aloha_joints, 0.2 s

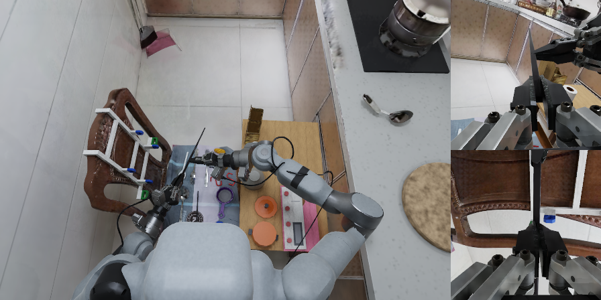R joints -5 46 -48 97 -30 32 -12, 441 116 375, 9 94 -34, 5 34 94, 6. L joints 105 -47 -20 -128 -44 -15 -3, 379 147 367, 91 -40 -11, -34 -87 35, 6. Camera 28 -34 1420, 41 2 -91, 5 -100 1
[1.839, -0.813, -0.346, -2.227, -0.770, -0.267, -0.056, 0.06, -0.092, 0.810, -0.833, 1.696, -0.516, 0.556, -0.210, 0.05]

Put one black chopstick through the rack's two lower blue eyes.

[1.839, -0.813, -0.346, -2.227, -0.770, -0.268, -0.056, 0.00, -0.093, 0.810, -0.833, 1.695, -0.527, 0.555, -0.202, 0.30]
